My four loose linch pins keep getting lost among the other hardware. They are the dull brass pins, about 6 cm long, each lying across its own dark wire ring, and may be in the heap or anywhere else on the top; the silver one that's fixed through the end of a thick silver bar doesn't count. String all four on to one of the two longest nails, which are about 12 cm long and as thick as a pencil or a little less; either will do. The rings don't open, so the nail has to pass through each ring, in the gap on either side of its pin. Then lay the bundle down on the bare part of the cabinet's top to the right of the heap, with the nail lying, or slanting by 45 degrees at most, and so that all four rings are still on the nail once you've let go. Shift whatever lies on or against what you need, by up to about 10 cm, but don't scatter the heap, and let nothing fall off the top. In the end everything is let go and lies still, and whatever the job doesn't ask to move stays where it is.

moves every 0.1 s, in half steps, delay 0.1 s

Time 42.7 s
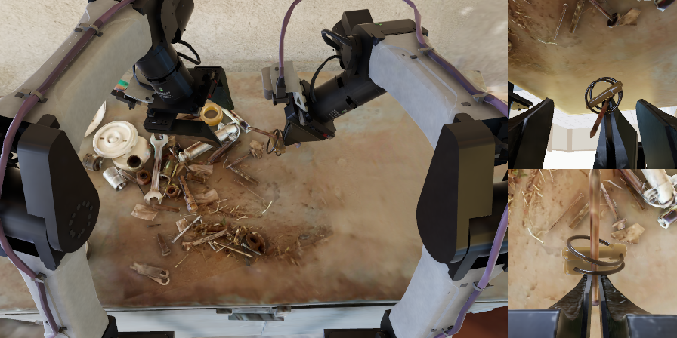C564 R513650335425566491488501599005 L486643338527596495525498597071

L423488497508502515500
L423492497508502517500
L417496499508502517500
L406500505508500519500
L420500501508500517500
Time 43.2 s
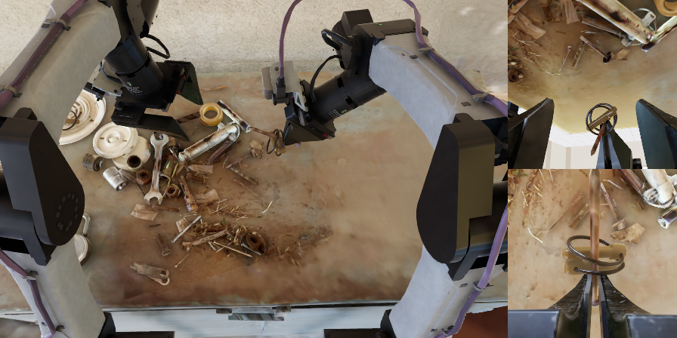C564 R513650335425566491488501599005 L471644342519598500525496597071

L422504505508500517500
L420508509510502519500
L409510514510500519500
L422510509508500517500
L421514511508500517500
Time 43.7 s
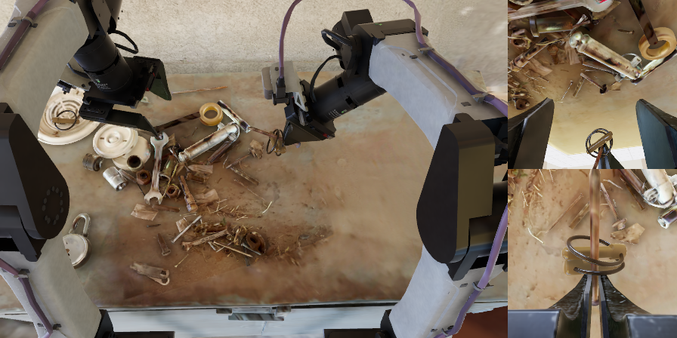C564 R513650335425566491488501599005 L457646346510599505523493597071

L421520513506500519500
L409524516506500521500
L421524511504498518500
L419528513504498518500
L419532517504500520500
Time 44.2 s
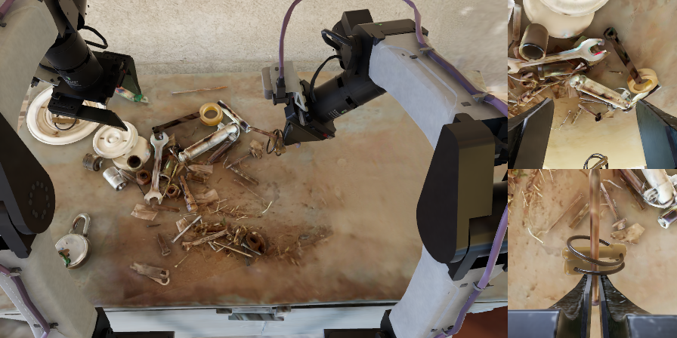C564 R513650335425566491488501599005 L443647350501599510522490597071

L408536520504500522500
L423532515502500518500
L421528517504500518500
L418526519506500519500
L404526525506498521500
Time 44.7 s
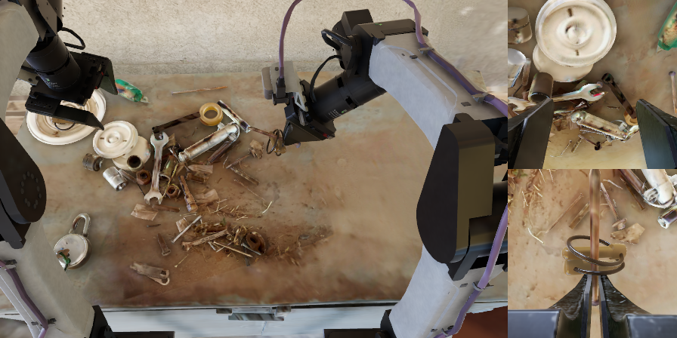C564 R513650335425566491488501599005 L430652353493599513522489597071

L420522521506498519500
L418520523506498519500
L415514530508500521500
L409514532511498523500
L415512528510498521500
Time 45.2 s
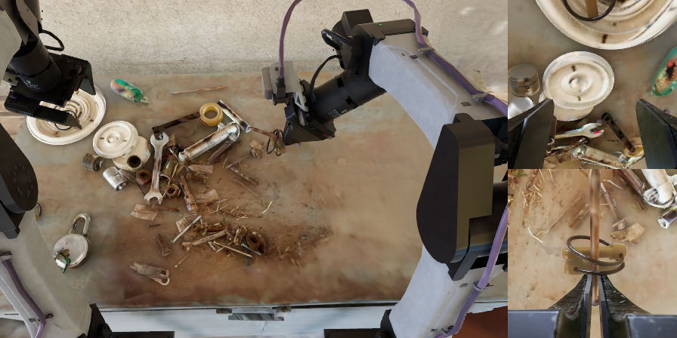C564 R513650335425566491488501599005 L416657357485598515522488597071

L430518522506498517500
L446522520504500514500
L454526519503498512500
L457524515503498510500
L459516513503498510500
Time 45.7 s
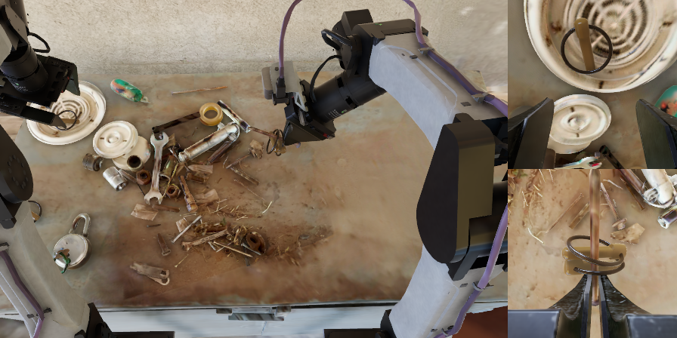C564 R513650335425566491488501599005 L407661360479596517522488597071

L463512512503498510500
L465512510501498510500
L467512512503498510500
L467510510503498510500
L467510508503498508500
